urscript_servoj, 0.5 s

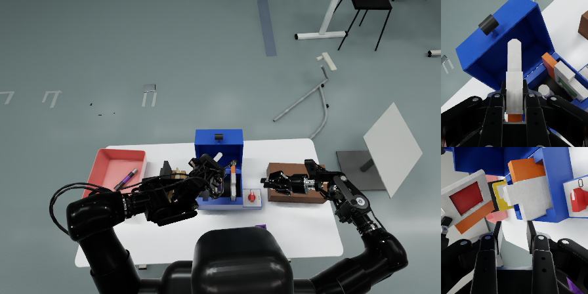R joints 41 -55 45 84 -7 52 -28, 384 -176 228, 25 83 -50, -28 -43 -86, 33. L joints -130 25 22 -104 34 -28 41, 424 38 313, 64 -20 -74, -60 -74 -32, 19. Camera 32 2 1157, 49 -1 -87, -3 -100 -1
servoj([0.7216, -0.9634, 0.7819, 1.4649, -0.1304, 0.9024, -0.4971]) # right
rq_move(158) # right
servoj([-2.2650, 0.4277, 0.3843, -1.8159, 0.5884, -0.4875, 0.7106]) # left
rq_move(199) # left

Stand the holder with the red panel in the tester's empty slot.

servoj([0.7740, -0.9880, 0.6873, 1.4617, -0.1390, 0.8956, -0.4271]) # right
rq_move(161) # right
servoj([-2.3370, 0.2565, 0.5834, -1.6166, -0.0306, -0.2727, 0.7716]) # left
rq_move(255) # left
